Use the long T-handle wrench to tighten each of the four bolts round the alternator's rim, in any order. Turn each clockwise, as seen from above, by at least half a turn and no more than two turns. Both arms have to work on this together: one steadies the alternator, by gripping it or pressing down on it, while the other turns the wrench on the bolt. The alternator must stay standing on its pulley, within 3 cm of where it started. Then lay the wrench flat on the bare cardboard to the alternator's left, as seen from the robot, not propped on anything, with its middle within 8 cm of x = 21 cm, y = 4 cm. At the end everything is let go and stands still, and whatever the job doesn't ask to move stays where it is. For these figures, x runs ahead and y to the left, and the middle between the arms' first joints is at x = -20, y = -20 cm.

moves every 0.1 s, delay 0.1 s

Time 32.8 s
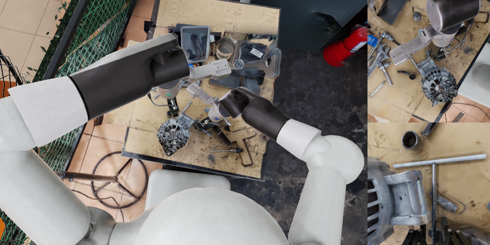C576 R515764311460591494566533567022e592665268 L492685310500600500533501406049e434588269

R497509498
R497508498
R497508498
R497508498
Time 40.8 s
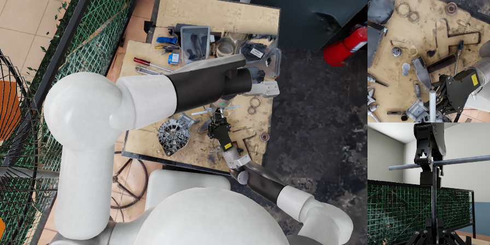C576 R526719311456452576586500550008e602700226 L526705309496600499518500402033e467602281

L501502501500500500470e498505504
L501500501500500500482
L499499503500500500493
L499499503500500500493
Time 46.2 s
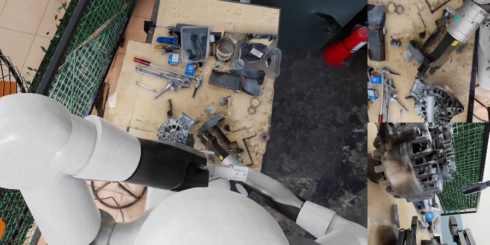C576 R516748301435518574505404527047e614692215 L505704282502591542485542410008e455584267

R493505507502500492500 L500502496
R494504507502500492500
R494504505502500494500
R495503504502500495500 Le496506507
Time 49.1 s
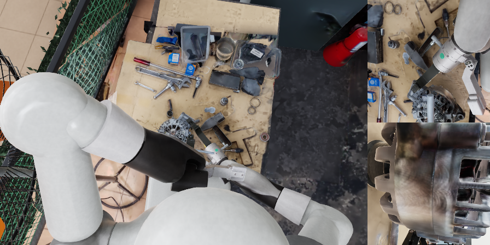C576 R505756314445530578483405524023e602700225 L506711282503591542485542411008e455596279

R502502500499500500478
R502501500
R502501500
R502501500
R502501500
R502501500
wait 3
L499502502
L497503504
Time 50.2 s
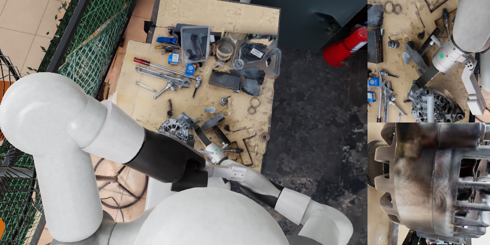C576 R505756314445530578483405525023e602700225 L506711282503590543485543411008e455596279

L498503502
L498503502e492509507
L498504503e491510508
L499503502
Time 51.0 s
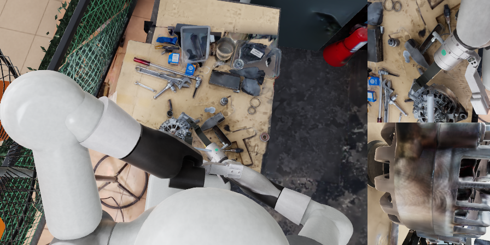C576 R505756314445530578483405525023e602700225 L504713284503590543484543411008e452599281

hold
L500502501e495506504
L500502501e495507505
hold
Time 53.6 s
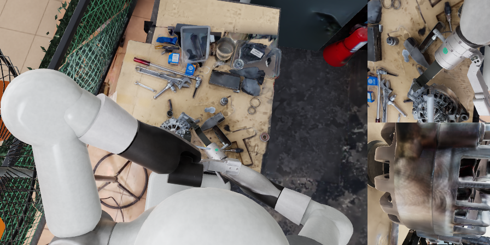C576 R505756314445530578483405525023e602700225 L503715286503591542484542410008e449603284

L501500503
L501500504
L502497512493501501493
L504494520485501503493
L503494523483497502493
L503496520485497501493e487506502
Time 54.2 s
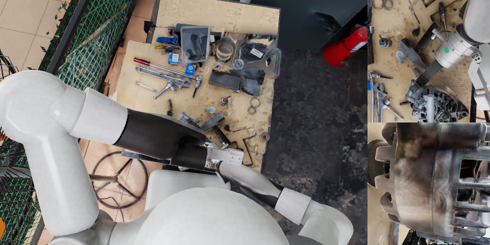C576 R506757314445530578483405525023e602700225 L504714291500596529481528406008e443606285

L503497517488498501493e501492496
L501497511495499501493
L501499509496500501493
L501499509495500501493e513485493
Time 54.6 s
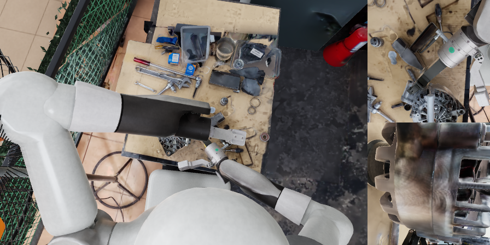C576 R506757314445530578483405525023e602700225 L505713296498599514482513402008e441606285

L502499509495499501493e518480491
L501498509496500502493
L501499509495501501493
L501500509495500501493
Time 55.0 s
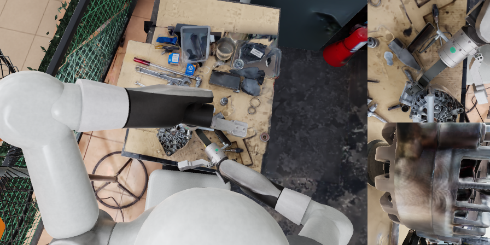C576 R506757314445530578483405525023e602700225 L506713298497600506482505402008e445602283

L501500508496499501493e509497498
L501500505e507497498
L500499503
L500499502
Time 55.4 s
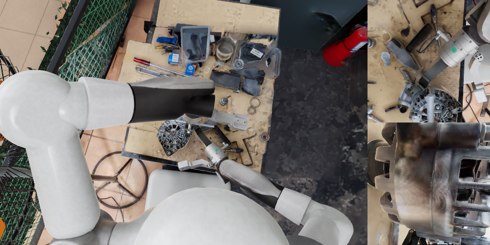C576 R506756314445530578483405525023e602700225 L506713300496600500483500402008e448601283

L500499502
L500500502
L500500502
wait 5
L500501501
L500502501
L500503501
L500503501
L500503501
L500503501
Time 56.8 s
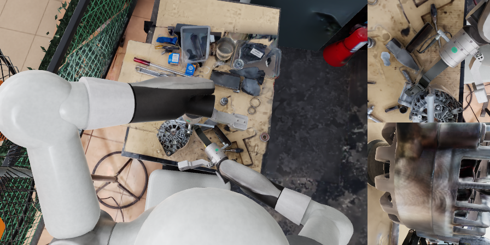C576 R506757314445530578483405525023e602700225 L506713300496600501483500402008e448601283

L500500500
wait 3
L500500500500507500493
L500500500500514500493
L500499499500525500493
L500499499500535501493e497499499
L499499499500541501493e493502502
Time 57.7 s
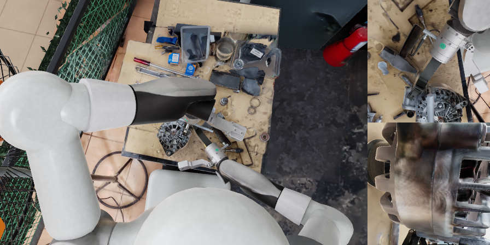C576 R506757314445530578483405525023e602700225 L506713301496600502455500411008e449600282

L500499498499542500493
L500499497499544500493
L499499497499545501493e489505503
L499499496499544501493e486510506
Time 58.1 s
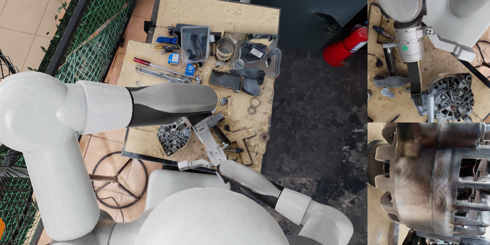C576 R506756314445530578483405525023e602700225 L506713302498600506410501456008e447599282

L500501494498541500493
L499501494498537501493
L499501494499535501493
L498501495499532501493e488513506
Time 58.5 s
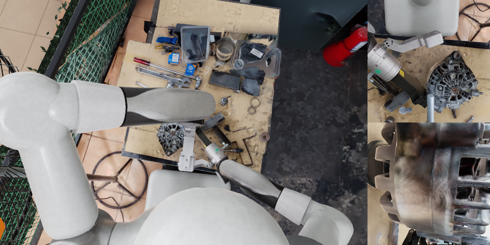C576 R505756314445530578483405525023e602700225 L507712301502600506401501515008e443602283

L497501496499529501493e486516508
L497502496499526501493
L497502496499526501493
L497502497499525502493
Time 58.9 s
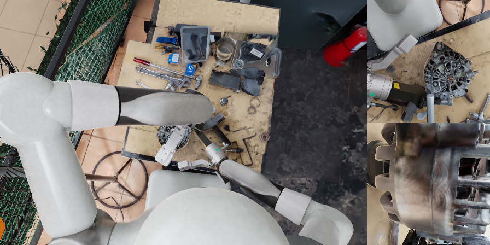C576 R505756314445530578483405525023e602700225 L508712301504600506417501556008e439606285

L497502497499524502493
L496502497499525501493e489517506
L496502498499524501493e487519507
L496502499500524501493
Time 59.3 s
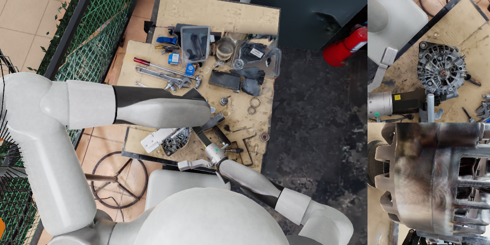C576 R505756314445530578483405525023e602700225 L508712300506600503443500582008e437610287

L497502499500525501493
L497502499500526501493
L497502499500526501493e494516504
L498502500500526500493e500500500
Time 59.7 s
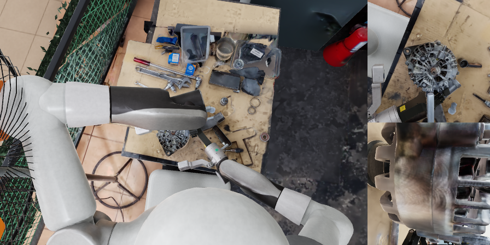C576 R506756314445530578483405525023e602700225 L508712300506600501478500598008e432619289

L498501499501529501493
L498501499501533501493
L498501499501535501493e517466491
L498501500501537502493e519467490
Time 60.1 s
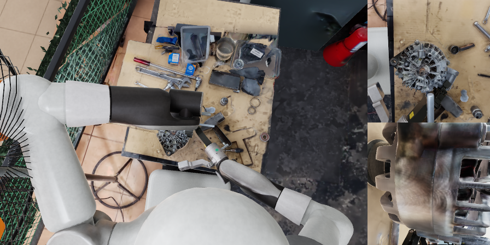C576 R506757314445530578483405525023e602700225 L508713299507600499520500598008e434616288

L497501501501538502493
L499501501501530501493
L500501500500522500493
L501499499500507500493
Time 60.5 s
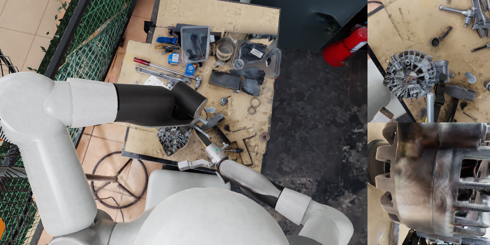C576 R506757314445530578483405525023e602700225 L508713299504600497565500576008e439607286

L501498499500494500493
L502492499500491499493
L502488499500491499493
L502474499500487499493
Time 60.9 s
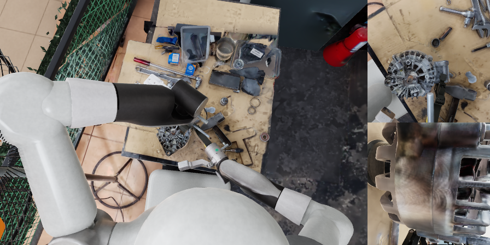C576 R506756314445530578483405525023e602700225 L507711299504600497561501579008e439605285

L503461499501484499493
L503473501501491499493
L502491501
hold
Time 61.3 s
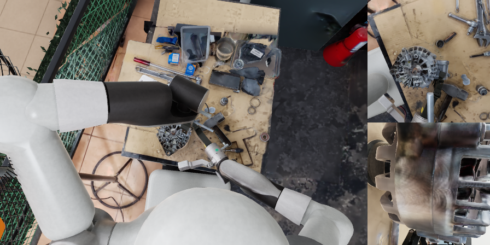C576 R506756314445530578483405525023e602700225 L507700299504600497548500588008e436601282

hold
hold
hold
hold
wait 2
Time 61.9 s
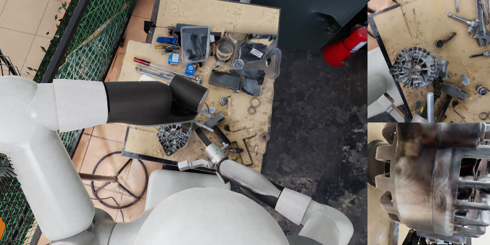C576 R506756314445530578483405525023e602700225 L508700300504600498548500588008e436602282

L501501499500486500493
L501500499499472500493
L500500498497458501493
L500500500497449501493
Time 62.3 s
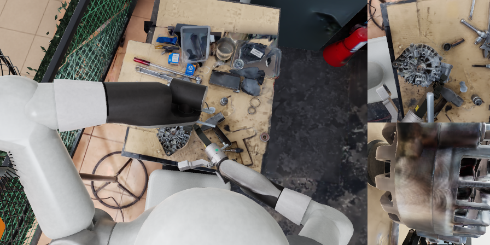C576 R506756314445530578483405525023e602700225 L508700300505600498520501598008e435604283

L500501498496447501493e518469485
L497500501497438502493e538440467
L494499506498425505493e547433458
L490497511499413507493e548438456
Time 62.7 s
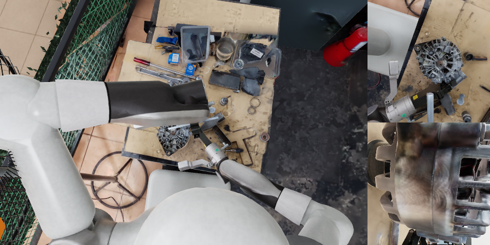C576 R506756314445530578483405525023e602700225 L511701296509599493474509596008e437602282

L487497514498402509493e545448459
L483497516497394511493e537458464
L480497515496389512493e526470472
L477498511494385512493e514481482
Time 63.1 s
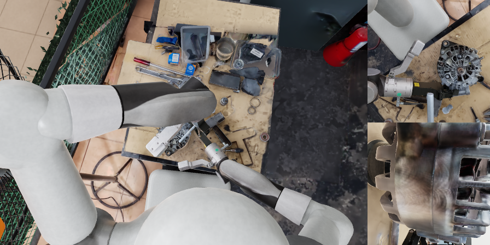C576 R506756314445530578483405525023e602700225 L514701298513599496423513563008e446591275

L476499506491384511493e503491491
L475500499488387510493e495500499
L478501492488405508493
L483500489489424506493
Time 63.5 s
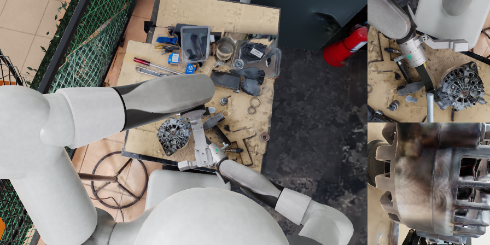C576 R506756314445530578483405525023e602700225 L511700302510600502407510464008e447589273

L487500487494456506493e484512511
L491501489499485504493e480514512
L494502481499488502493
L489502479501484504493
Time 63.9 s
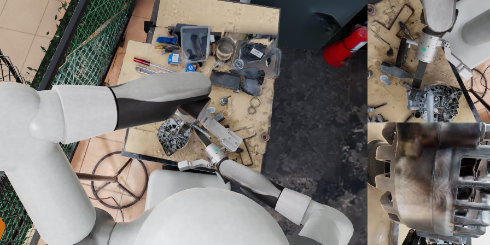C576 R506756314445530578483405525023e602700225 L505701297502600499443500418008e443591275

L488501478501484505493e491503501
L489501481501485504493e491505504
L494501486500491502493
L494501489501493502493
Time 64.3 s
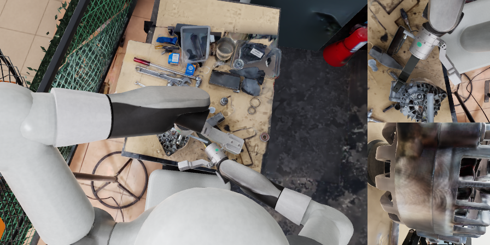C576 R506756314445530578483405525023e602700225 L500701289496600499463498407008e440592275

L495501490501492503493
L495501490500493503493
L497501493500494502493
L497501494500495501493e509489491
